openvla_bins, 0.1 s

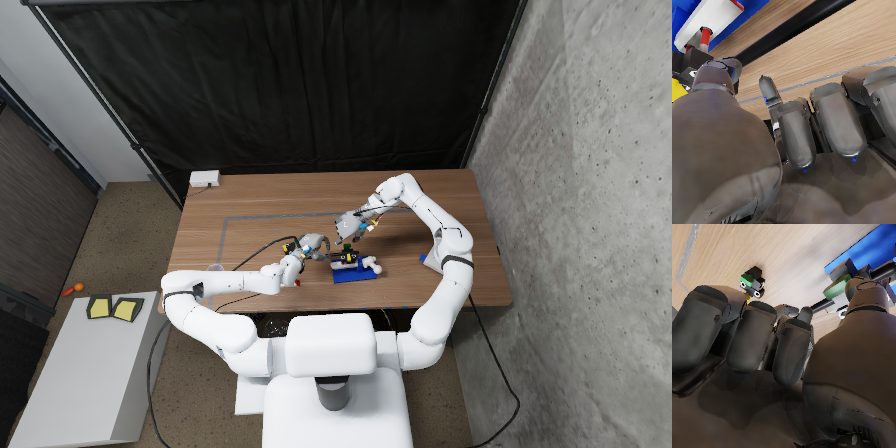R 45 64 1394, -2 29 96, 99 -9 5, 40, tips -65 -137 233, -61 -187 234, -30 -144 134, -9 -147 131, 10 -154 123. L -29 115 1418, 40 45 80, -11 -84 53, 22, tips -60 152 222, -58 183 224, -30 153 127, -9 155 123, 10 161 115. Camera 1392, -1 -54 -84

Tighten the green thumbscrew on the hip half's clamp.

129 130 132 128 129 127 115 128 128 128 128 128 128 128 128 128 128 128 128 128 128 128 122 127 124 130 129 127 82 127 126 129 127 130 129 128 128 128 128 128 128 128 128 128
